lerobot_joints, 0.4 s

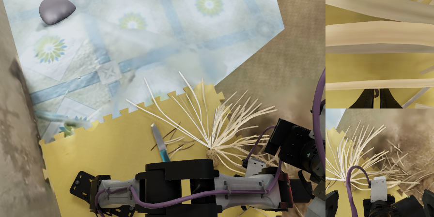R joints -14 74 91 -80 -6 -12, 270 -206 303, 46 -1 -89, 0 -100 1, 90. L joints -65 125 89 -54 0 -70, 170 -204 13, 0 1 -100, 9 -100 -1, 7. Camera 63 3 805, 30 14 -94, 41 -91 0
{"right_j1.pos": -13.6, "right_j2.pos": 73.8, "right_j3.pos": 90.8, "right_j4.pos": -79.9, "right_j5.pos": -6.0, "right_j6.pos": -11.9, "right_grip.pos": 100, "left_j1.pos": -65.4, "left_j2.pos": 124.9, "left_j3.pos": 88.7, "left_j4.pos": -54.3, "left_j5.pos": 0.1, "left_j6.pos": -70.2, "left_grip.pos": 8}

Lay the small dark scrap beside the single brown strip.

{"right_j1.pos": -13.6, "right_j2.pos": 73.8, "right_j3.pos": 90.8, "right_j4.pos": -79.9, "right_j5.pos": -6.0, "right_j6.pos": -11.9, "right_grip.pos": 100, "left_j1.pos": -65.5, "left_j2.pos": 123.5, "left_j3.pos": 88.6, "left_j4.pos": -56.1, "left_j5.pos": -0.2, "left_j6.pos": -70.4, "left_grip.pos": 45}
